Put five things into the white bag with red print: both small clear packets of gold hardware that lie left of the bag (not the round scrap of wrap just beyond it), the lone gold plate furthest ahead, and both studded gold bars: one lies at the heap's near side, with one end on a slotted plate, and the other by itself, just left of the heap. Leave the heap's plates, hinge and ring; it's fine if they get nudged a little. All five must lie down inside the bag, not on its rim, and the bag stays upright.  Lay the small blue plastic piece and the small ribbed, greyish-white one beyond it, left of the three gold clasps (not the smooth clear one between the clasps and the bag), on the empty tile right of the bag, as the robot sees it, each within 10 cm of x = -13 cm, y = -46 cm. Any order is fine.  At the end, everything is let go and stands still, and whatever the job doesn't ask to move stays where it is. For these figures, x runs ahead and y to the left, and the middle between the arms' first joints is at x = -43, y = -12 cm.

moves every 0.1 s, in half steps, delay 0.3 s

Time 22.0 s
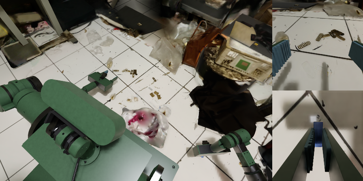C558 R593734287500600500600500508011e630673214 L456722422553539576581502442086e369712301

hold
R501520502e495508496
R501556502e483522488
R500562497e482526486
R496532495e491514492
R499508498
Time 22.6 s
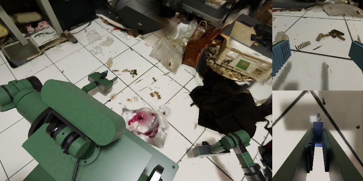C558 R593735286500600500600500509011e629673213 L456722422553539576581502442086e369712301

hold
hold
hold
R500498500500500500518
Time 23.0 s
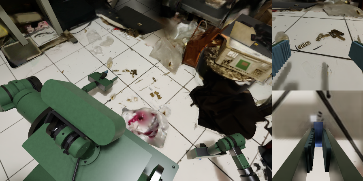C558 R593743286500600499600501509011e627677211 L456722422553539576581502442086e369712301

R500498500500500500518
R500488500500500500506e488516497
R500478500e487518500
R497476500
R500472500
